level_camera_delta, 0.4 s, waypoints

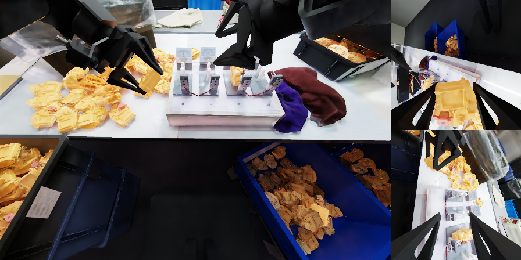R 52 136 276, -63 62 47, 6 -56 83, 55. L -107 195 247, 67 69 -27, -74 64 -21, 67. Base. Camera 935, 0 86 50, 100 0 0

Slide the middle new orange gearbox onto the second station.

R478505467526448498502 L516478468500551506482 B500500500
